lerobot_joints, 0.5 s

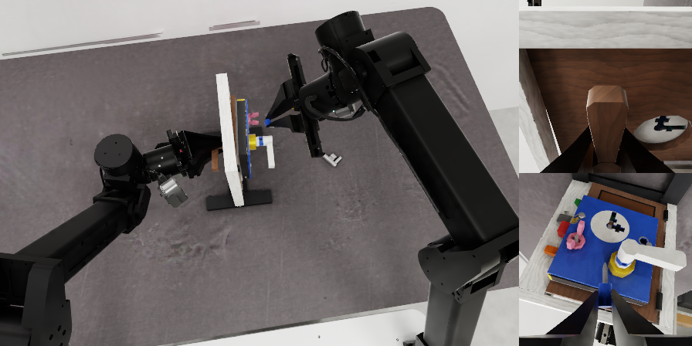R joints 16 123 129 -72 -38 104, 438 -64 228, 12 68 -72, -97 -8 -24, 10. L joints -16 120 66 52 64 92, 434 31 172, 20 -98 -1, 0 1 -100, 17. Camera 149 -6 747, 35 -4 -94, -14 -99 -1
{"right_j1.pos": 16.4, "right_j2.pos": 123.1, "right_j3.pos": 128.8, "right_j4.pos": -71.9, "right_j5.pos": -38.2, "right_j6.pos": 104.3, "right_grip.pos": 11, "left_j1.pos": -15.6, "left_j2.pos": 119.6, "left_j3.pos": 65.6, "left_j4.pos": 52.3, "left_j5.pos": 64.2, "left_j6.pos": 91.9, "left_grip.pos": 19}

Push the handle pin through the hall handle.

{"right_j1.pos": 18.4, "right_j2.pos": 120.9, "right_j3.pos": 123.2, "right_j4.pos": -68.4, "right_j5.pos": -39.1, "right_j6.pos": 118.6, "right_grip.pos": 0, "left_j1.pos": -15.6, "left_j2.pos": 119.6, "left_j3.pos": 65.6, "left_j4.pos": 52.3, "left_j5.pos": 64.2, "left_j6.pos": 91.9, "left_grip.pos": 0}
